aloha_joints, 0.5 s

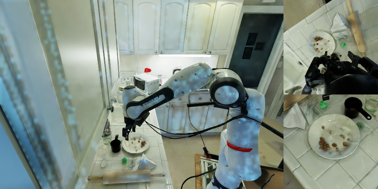R joints 0 7 -10 -120 2 128 -2, 562 -87 175, 2 0 -100, 15 99 0, 87. Camera 286 568 792, 27 -87 -41, -96 -29 0
[0.008, 0.114, -0.166, -2.092, 0.043, 2.230, -0.038, 0.99]

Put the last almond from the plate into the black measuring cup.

[0.014, 0.073, -0.168, -2.110, 0.031, 2.190, -0.010, 1.00]
